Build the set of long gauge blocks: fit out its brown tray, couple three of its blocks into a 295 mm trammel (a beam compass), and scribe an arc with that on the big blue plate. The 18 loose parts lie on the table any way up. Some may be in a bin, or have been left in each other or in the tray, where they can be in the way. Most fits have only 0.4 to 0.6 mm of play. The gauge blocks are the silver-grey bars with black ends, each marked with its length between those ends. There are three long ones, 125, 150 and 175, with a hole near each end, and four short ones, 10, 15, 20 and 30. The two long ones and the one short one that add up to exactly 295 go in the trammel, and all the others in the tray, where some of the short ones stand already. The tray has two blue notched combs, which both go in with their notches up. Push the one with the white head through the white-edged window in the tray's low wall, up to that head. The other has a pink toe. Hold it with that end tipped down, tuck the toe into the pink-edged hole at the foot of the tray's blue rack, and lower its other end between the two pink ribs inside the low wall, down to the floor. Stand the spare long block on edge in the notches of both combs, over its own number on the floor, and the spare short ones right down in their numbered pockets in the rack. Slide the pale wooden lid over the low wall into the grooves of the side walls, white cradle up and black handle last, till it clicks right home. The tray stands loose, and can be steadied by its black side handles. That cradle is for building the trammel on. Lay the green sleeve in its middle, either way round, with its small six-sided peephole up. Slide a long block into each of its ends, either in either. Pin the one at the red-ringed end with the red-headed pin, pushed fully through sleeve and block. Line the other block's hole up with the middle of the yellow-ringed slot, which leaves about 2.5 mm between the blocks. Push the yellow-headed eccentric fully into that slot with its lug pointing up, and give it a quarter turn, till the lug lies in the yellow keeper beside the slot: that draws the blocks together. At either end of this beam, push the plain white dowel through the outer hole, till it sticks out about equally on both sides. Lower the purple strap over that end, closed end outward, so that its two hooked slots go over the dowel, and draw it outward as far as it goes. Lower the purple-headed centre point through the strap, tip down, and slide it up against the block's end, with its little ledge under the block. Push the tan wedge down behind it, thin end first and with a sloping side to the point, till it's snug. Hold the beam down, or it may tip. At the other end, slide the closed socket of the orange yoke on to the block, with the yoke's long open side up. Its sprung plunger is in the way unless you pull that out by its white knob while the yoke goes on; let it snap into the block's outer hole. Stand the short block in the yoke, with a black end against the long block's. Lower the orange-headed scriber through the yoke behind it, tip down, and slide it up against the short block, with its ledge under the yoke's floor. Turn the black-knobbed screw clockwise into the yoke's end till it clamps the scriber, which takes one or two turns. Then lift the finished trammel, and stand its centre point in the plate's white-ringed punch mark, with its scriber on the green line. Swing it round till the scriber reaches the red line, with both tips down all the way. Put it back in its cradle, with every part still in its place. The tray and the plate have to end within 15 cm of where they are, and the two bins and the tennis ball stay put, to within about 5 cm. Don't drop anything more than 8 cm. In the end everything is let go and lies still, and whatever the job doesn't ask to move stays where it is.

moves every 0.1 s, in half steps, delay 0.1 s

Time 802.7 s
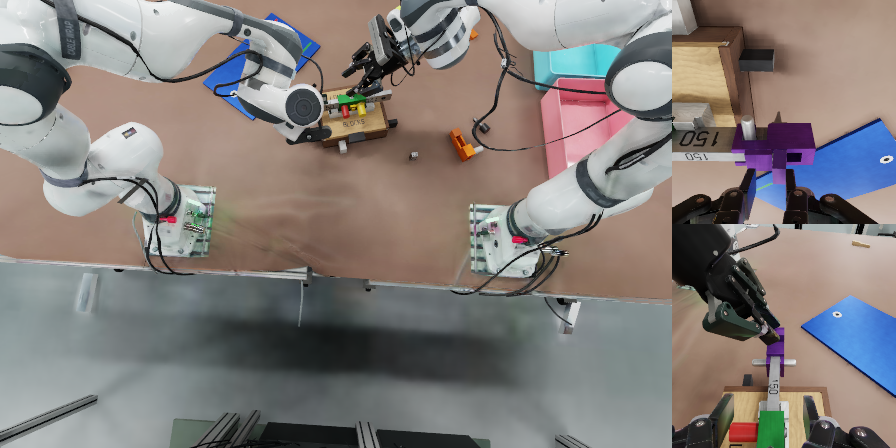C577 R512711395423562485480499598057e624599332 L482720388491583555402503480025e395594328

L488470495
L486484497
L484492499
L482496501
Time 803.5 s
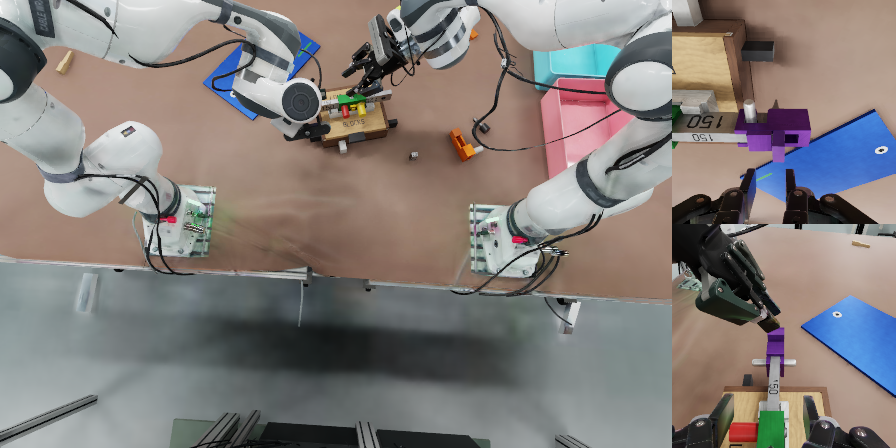C577 R512711395423562485480499598057e624599332 L481715388492583555402504480025e388594335

L494504496
L498504498
L500502500
hold
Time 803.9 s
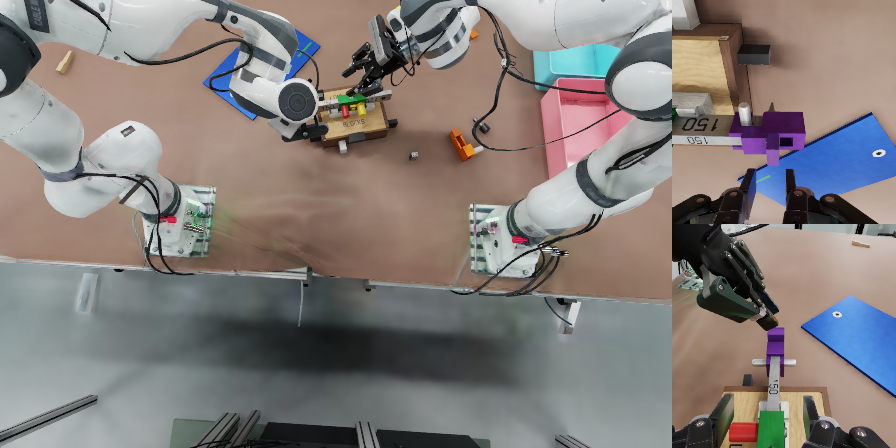C577 R512711395423562485480499598057e624599332 L480716387492584554402504479025e386594336

hold
hold
L488470507502500502516
L475438510502500502516
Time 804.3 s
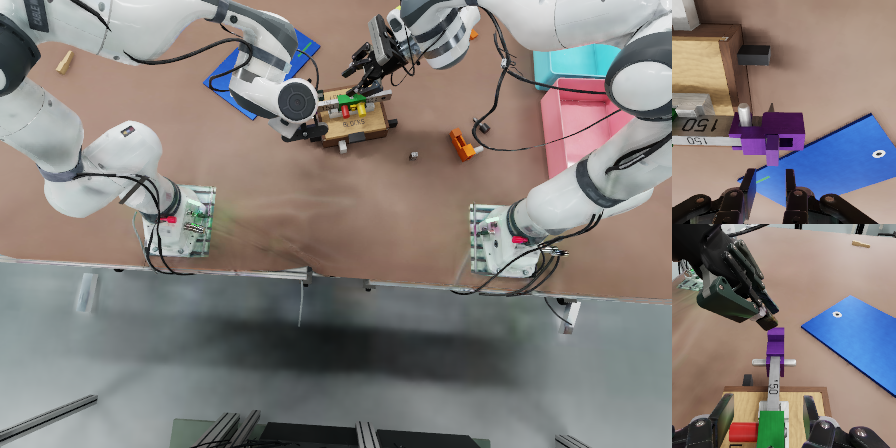C577 R512711395423562485480499598057e624599332 L480715387492583555402504479025e385594337

L451430517500500500514
L435432520496502496500
L425448521492502494500
L436472510490504495500
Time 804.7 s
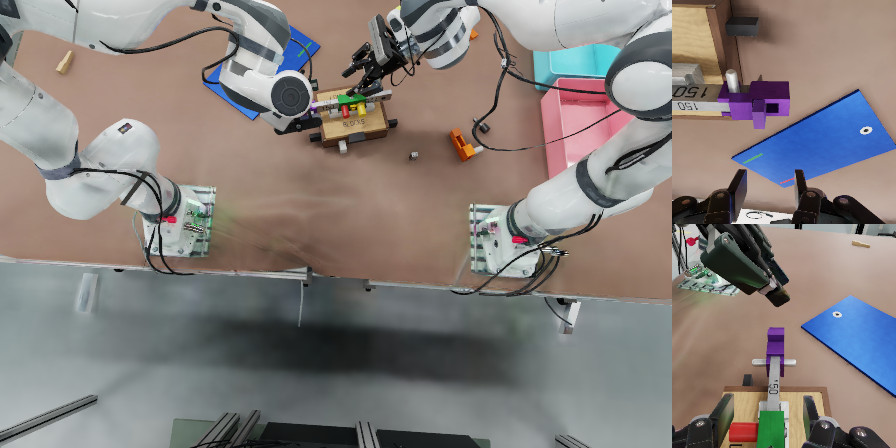C577 R512711395423562485480499598057e624599332 L474706391490580559403504478040e375596342

L442484503490506499500
L450488501492508500500
L456490501494508504500
L460490502496508504500
